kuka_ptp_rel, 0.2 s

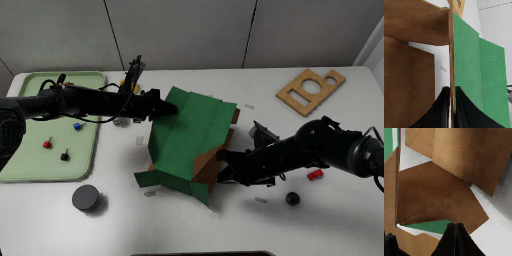R joints 21 92 -40 61 41 -18, 230 -74 119, 6 66 -75, -10 -74 -66, 0. L joints -10 124 -71 -88 60 59, 405 37 134, 16 -91 -39, -19 -41 89, 3. Camera -1 -2 698, 53 -1 -85, -2 -100 0

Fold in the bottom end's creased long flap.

R: PTP_REL {A1 -6.16, A2 0.77, A3 -3.64, A4 -1.91, A5 5.67, A6 -1.54}
R: GRIP(0.6)
L: GRIP(0.0)
